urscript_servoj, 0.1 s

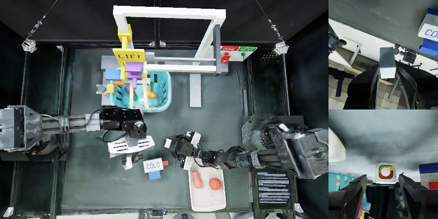R joints 18 13 51 -122 37 153, -29 -71 41, 27 75 -60, -94 33 -1, 50. L joints 7 16 6 -38 88 -93, -87 102 171, -65 21 -73, 15 -91 -39, 20. Camera 1 -1 899, 14 -3 -99, 0 -100 3
servoj([0.3212, 0.2303, 0.8914, -2.1216, 0.6382, 2.6621]) # right
rq_move(43) # right
servoj([0.1191, 0.2776, 0.1118, -0.6630, 1.5431, -1.6310]) # left
rq_move(168) # left

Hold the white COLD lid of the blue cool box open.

servoj([0.4272, 0.1590, 0.9649, -2.1001, 0.6889, 2.6777]) # right
rq_move(154) # right
servoj([0.1220, 0.2936, 0.1240, -0.6638, 1.5442, -1.6401]) # left
rq_move(255) # left
